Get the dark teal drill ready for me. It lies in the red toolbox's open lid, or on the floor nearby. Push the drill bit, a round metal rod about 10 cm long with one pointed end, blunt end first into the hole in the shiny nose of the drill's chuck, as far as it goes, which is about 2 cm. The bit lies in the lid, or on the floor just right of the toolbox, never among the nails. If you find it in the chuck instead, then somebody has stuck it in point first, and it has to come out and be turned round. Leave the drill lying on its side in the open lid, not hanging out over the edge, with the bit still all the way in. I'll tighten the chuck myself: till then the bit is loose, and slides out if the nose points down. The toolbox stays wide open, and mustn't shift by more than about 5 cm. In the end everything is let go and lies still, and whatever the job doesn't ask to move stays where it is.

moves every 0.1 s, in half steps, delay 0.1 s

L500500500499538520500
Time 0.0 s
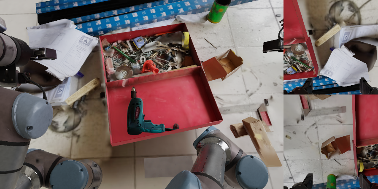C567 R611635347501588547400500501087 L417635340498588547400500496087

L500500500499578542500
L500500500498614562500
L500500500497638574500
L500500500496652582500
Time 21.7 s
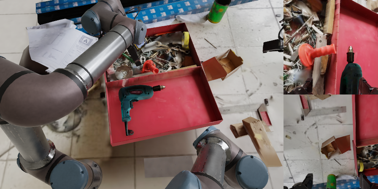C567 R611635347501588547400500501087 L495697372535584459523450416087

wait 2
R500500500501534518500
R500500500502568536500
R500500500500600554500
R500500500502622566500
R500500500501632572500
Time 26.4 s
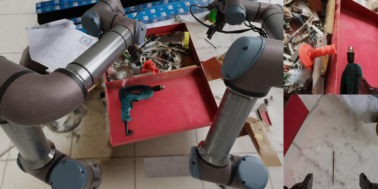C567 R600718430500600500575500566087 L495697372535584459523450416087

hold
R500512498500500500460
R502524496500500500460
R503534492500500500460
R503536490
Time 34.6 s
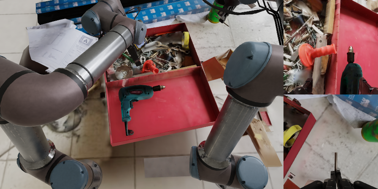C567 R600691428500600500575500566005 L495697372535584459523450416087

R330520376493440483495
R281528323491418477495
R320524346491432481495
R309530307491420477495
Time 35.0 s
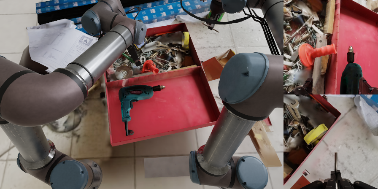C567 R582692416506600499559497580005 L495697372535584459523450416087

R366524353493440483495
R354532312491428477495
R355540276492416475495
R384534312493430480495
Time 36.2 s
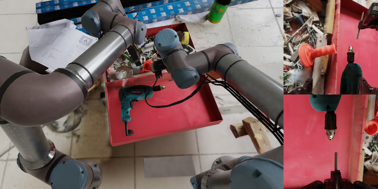C567 R543703355529595506482500598005 L495697372535584459523450416087

R499504490
R500502496
hold
hold
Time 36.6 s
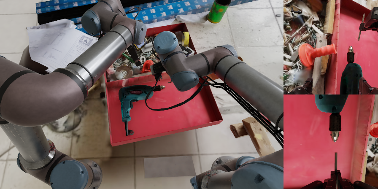C567 R543703353530595506481500598005 L495697372535584459523450416087

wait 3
R496522498
R490560497
R488578497
R490570497
R492550497
R496530498
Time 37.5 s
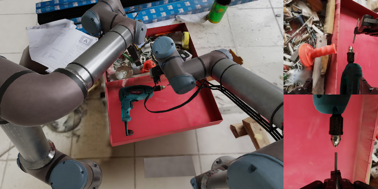C567 R542710353530595506480500598005 L495697372535584459523450416087

R498516498
R498508500
R498504500
hold
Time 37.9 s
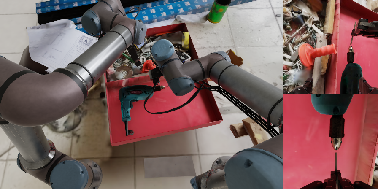C567 R542712353530595506480500598005 L495697372535584459523450416087

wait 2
R496502500
R492502499
R490502499
R490500499
R490496499
R492494499
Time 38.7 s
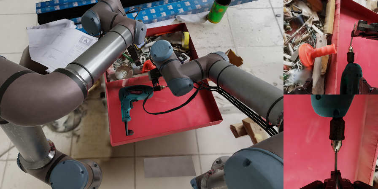C567 R541713353530595506481500598005 L495697372535584459523450416087

R494498500500500506495
R494502500497500514495
R496504500497500518495
R498506500497500522495
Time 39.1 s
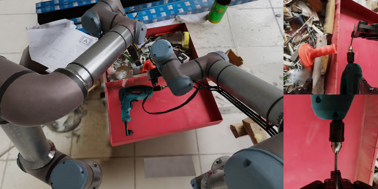C567 R540713353528596505481500598005 L495697372535584459523450416087

R500508500497500522495
R500508500497500522495
R500506500497500516495
R500506500497500514495
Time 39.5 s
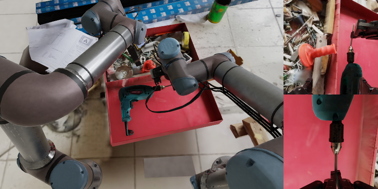C567 R539714352519598504481500598005 L495697372535584459523450416087

R498506498497500514495
R498506498497500516495
R498506498497500516495
R498506500497500518495
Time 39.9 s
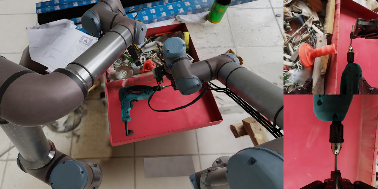C567 R539715352514599502481500598005 L495697372535584459523450416087

R498506500497500518495
R498508500499500518495
R498508500499500518495
R500506500499498514495
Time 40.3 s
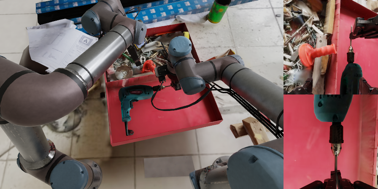C567 R539716352506600501481500598005 L495697372535584459523450416087

R500504500499498510495
hold
hold
hold
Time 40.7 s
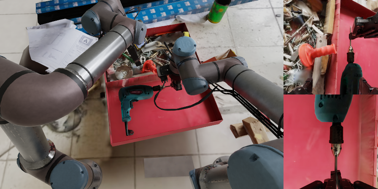C567 R539716352502600501480500598005 L495697372535584459523450416087

hold
hold
hold
hold
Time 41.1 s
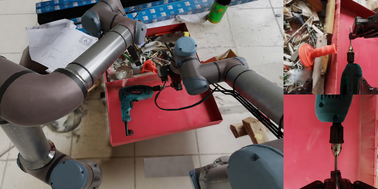C567 R539716352501600501480499598005 L495697372535584459523450416087

hold
R496500500
R492500499
R490500497
R488500497
R488500499
R490500499
R490500499
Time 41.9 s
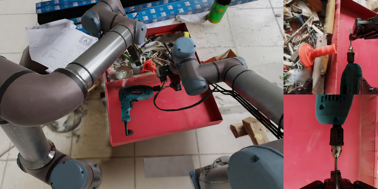C567 R537716352501600501480499598005 L495697372535584459523450416087

R490500499
R490500499
R490500499
R490500499
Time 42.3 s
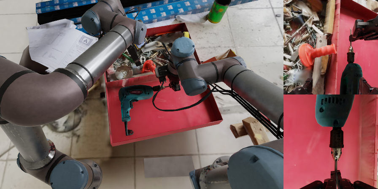C567 R536716352501600501480499598005 L495697372535584459523450416087

R492500499
R492500499
R492500501
R492500501
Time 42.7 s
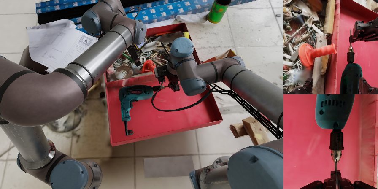C567 R535716351501600501480499598005 L495697372535584459523450416087

R490500501
R492500499
R494500500
R494500500
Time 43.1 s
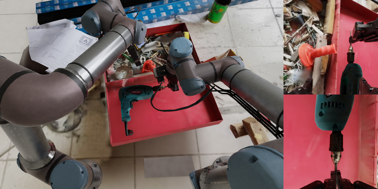C567 R535716351501600501480499598005 L495697372535584459523450416087

R496500500
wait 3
R498500500500500500540
R498500500500500500540
R498500500500500500540
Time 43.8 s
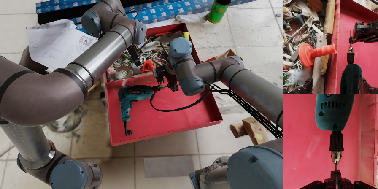C567 R534716351501600501480499598005 L495697372535584459523450416087

R498500500500500500540
R500500502500500500540
R500500502500500500540
R502500500500500500540
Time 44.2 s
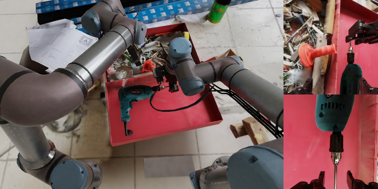C567 R534716351501600501480499598045 L495697372535584459523450416087

R502500500500500500540
R502500500500500500529
R500472504500500500513
R500408506
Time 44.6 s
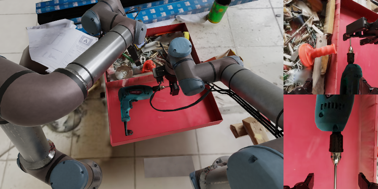C567 R534716351501600501480500598084 L495697372535584459523450416087

R500342504
R502324500
R502356496
R502402494
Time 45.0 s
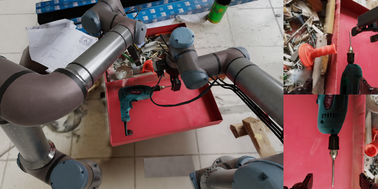C567 R534702352501600501480500598087 L495697372535584459523450416087

R502444496
R502472498
R502488500
hold
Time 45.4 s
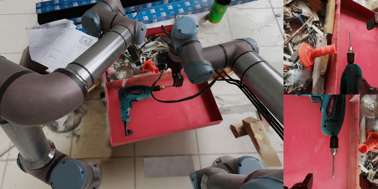C567 R534692351501600501480500598087 L495697372535584459523450416087

R500504502
R500506502
R500506502
R500506502
R500506500
R500508500
R500508500
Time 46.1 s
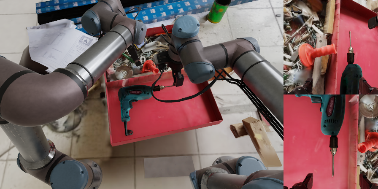C567 R534692352501600501480499598087 L495697372535584459523450416087

R500506498
R500506498
R500504498
R500504498
R500504498
R500504498
R500504498
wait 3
